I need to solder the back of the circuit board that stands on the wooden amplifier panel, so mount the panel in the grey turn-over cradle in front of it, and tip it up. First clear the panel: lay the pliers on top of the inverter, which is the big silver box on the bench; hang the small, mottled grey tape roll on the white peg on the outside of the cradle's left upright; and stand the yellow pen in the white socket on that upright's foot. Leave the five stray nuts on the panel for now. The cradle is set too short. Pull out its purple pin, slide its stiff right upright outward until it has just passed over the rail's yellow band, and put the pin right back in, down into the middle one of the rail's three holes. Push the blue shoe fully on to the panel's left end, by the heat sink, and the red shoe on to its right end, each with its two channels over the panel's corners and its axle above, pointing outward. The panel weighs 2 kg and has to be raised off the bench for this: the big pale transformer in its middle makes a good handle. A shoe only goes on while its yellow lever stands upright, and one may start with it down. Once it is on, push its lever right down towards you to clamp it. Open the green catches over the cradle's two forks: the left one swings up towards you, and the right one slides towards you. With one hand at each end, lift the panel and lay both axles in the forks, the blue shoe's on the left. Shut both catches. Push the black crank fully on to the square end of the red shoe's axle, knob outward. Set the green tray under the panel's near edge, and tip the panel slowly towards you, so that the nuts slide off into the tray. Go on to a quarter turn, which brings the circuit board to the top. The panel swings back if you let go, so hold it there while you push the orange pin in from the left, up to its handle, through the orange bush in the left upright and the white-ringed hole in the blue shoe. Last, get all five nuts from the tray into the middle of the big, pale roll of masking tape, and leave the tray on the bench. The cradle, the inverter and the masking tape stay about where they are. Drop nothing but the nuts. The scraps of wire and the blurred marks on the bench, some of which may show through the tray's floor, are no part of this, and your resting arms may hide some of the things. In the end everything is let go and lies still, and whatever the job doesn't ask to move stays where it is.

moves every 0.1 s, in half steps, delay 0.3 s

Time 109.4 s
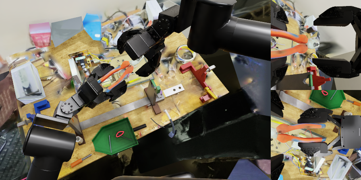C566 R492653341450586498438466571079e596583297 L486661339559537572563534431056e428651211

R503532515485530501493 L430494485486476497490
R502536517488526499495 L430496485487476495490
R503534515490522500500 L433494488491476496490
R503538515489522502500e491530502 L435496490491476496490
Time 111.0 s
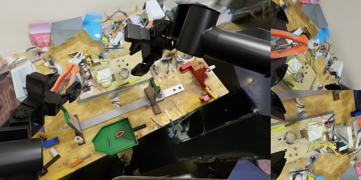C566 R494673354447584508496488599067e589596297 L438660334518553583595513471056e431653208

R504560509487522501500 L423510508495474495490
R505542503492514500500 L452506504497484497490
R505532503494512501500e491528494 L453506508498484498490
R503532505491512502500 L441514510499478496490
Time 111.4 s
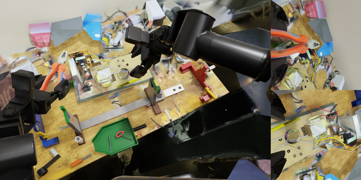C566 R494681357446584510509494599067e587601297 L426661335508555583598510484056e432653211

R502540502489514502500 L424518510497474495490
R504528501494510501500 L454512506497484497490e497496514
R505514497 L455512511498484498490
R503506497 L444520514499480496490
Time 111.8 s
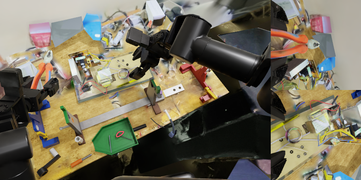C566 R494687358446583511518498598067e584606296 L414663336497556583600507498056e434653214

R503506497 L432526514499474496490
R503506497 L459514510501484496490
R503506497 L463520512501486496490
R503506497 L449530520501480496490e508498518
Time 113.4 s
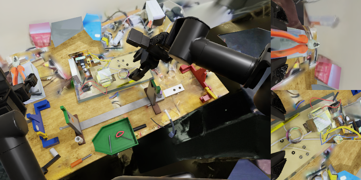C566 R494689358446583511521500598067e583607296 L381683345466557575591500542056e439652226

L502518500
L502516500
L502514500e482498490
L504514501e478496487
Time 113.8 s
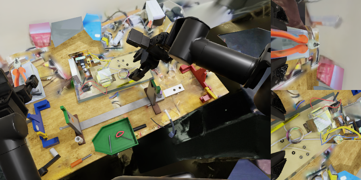C566 R494690358446584511521500598067e583607296 L381686345466557575591499542056e436652224

L502514498
L502510500
L502506500
hold
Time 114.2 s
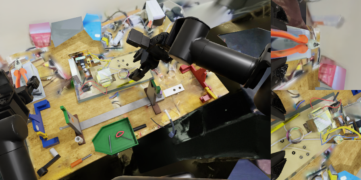C566 R494690358446584511521500598067e583607296 L381688345466557575591499542056e434651222

hold
hold
R489520504 L502500500500500500521
R476538505 L500502500500498500521
R469552503 L500502500500498500518
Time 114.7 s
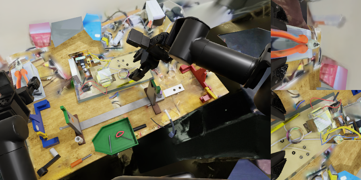C566 R494690358446584511521500598067e583608296 L381689345466557575591500542056e434651222

R470554506 L502506498498500500509e483496494
R472552506 L500506498e479494491
R476550507 L499508496
R489530506500500500460 L514494472
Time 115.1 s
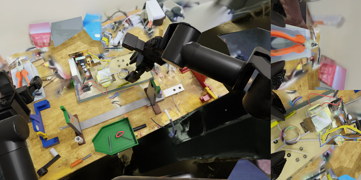C566 R489697359446583511521500598067e576611295 L381688346465556575590499543074e434651222

R500512502500500498460 L523476450
R503502503500500498460 L517482461
R500500500500500500460 L521478468500506500500
R500500500500500500460 L534464466500514498500e476498458
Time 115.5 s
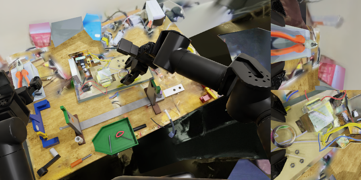C566 R485704360446583511521500598055e568614294 L383685343465556575591500542076e432651219

R500500500500500500460 L534452464500516498500e469494456
L535454469502520500500
L544456475504524499500
L544462477502524498500
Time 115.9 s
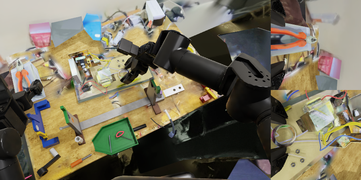C566 R485704360446584511521500598049e568614294 L389678336471555578593498536076e430652212

L546464477504524501500
L551466474506524501500
L553472475504522499500
R500480500 L553474475504522499500
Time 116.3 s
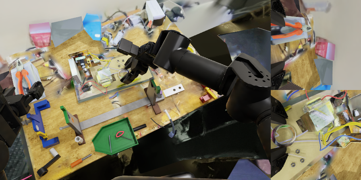C566 R485704360446584511521500598050e568614294 L398667332485552584598497520076e425650204

R500458502 L557474473506524499500
R495444505 L557478471506524499500
R491442494497504505490 L559482472506522501500
R491442484492508509490 L559484472508522502500
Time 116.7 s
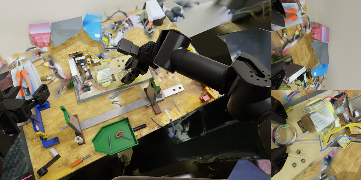C566 R486702360447584511521501598050e569613295 L409659328500548588600496502076e422648197

R489444483492508509490 L561486472508524500500
R483448476489510512490 L560490470506522499500e506494462
R483452466487514514490 L562490470508522500500e510496463
R485458464487514514490 L559490474508522500500
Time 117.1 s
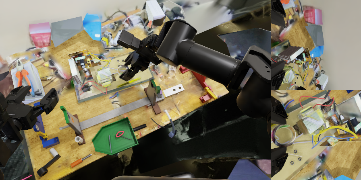C566 R485692358445583510525505597050e574610296 L423653323516541590599496485076e420646189

R481454457484512515490 L559494472508522500500
R480448453483514515490 L564492471510522500500
R482452459485512513490e517524487 L557496473508520500500
R482452459487512512490e514528485 L552498476508520500500
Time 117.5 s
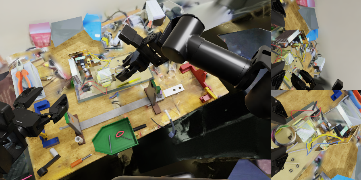C566 R482683351438578508534517593050e580610295 L435649318531534589595498468076e420645182

R480448453483514513490 L554496477510522500500
R480446453483512515490 L553498475510520500500
R483448457485512513490 L548498478511520498500
R483450453483512513490 L547498480513520499500
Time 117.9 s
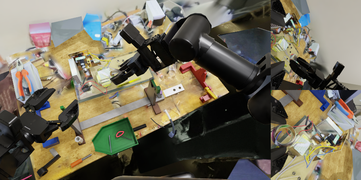C566 R479673341432574505541531586050e584614293 L448645314544526586589502454076e421643176

R482448453483510513490 L543500481510520500500
R481448455483510513490 L536500483509518498500
R480448453481512514490 L527498487509514498500e510508500
R482456459483510513490 L523500491508512500500
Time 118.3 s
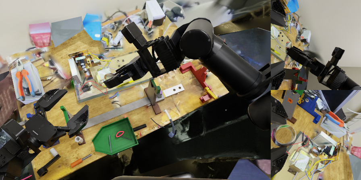C566 R475663331427568503545545577050e586619290 L458642309557517580580507441076e421642173

R485462466483508511490 L511502496504506501500
R488466471484508509490 L500508500
R489472475488508508490 L498508500
R492478480490506506490 L498508500
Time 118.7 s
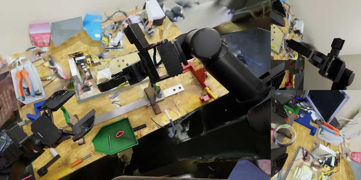C566 R472653322421562500546559567050e587623287 L464640307565511575574511434076e422642173

R495484487491504504490 L500506500
R496486491493504505490 L500506500
R496488491493504505490e498514489 L498506500
R496490491493504505490e496514491 L498508500
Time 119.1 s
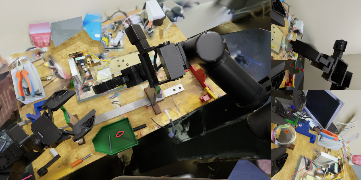C566 R470648317418558498546567559050e588626284 L464640307565511575574512434076e422642173

R494488490495502505490 L498508500
R495488493495502503490 L498506500
R495488493493504503490 L498506500
R495490493495504503490 L498508500
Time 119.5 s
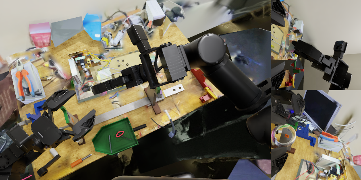C566 R469646315417555497545571554050e588628283 L464640307566511575574512434076e422642173

R497496495 L498508500
L498506500
L498506500
L498508500
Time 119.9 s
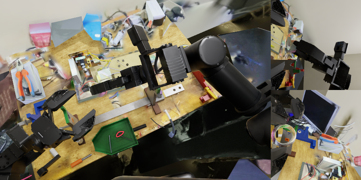C566 R468645314416554497545573551050e588629282 L464640307566511575574512434076e422642174

L498508500
L498506500
L498506500
L498508500
L498508500
L498506500
L498506500
L498508500
L498508500
L498506500
L498506500
L498508500
L498508500
L498506500
L498506500
L498508500
L498508500
L498506500
L498506500
L498508500
L498508500
L516512520
L532516542
L540516550
L542516550496500499500
L526512530496500499460
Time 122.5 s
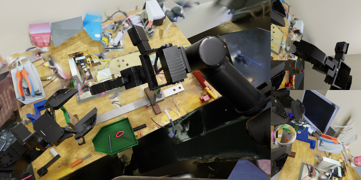C566 R468644314416554497545573551050e588629282 L466641309565511575574512434076e422643176

L508506510498502500460
L498508502498500500460
L498508500498500500460
L500508500498500500460
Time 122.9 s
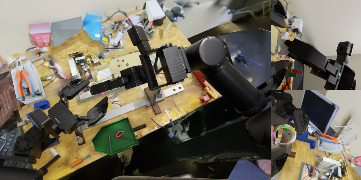C566 R468644314416554497545573551050e588629282 L472643317566511575574511433062e423647184

L500508500498500500460
L500508500498500500460
R500500500500500500517 L500508500
R500500500500500500517 L500508500
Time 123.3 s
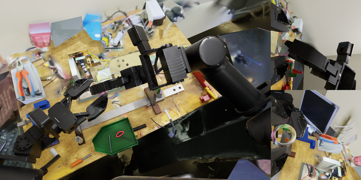C566 R468644314416554497545573551050e588629282 L472643317566511574574511433050e423647185

R500498500500498500514 L498508500
R500500500500500500507
hold
hold
